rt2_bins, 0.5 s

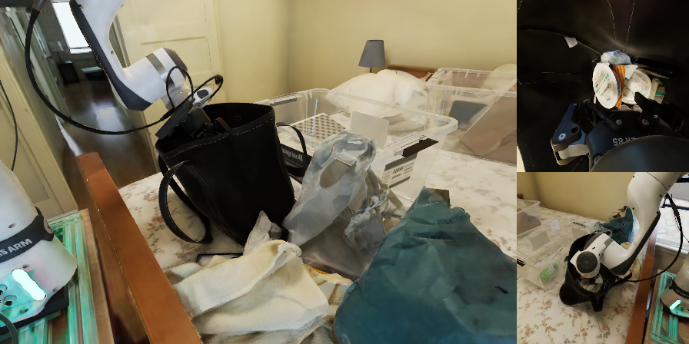R 483 98 165, 29 -59 -75, -49 58 -65, 87. Camera 190 -558 532, 46 74 -50, 84 -54 -4

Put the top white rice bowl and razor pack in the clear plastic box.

0 140 107 102 129 130 130 1
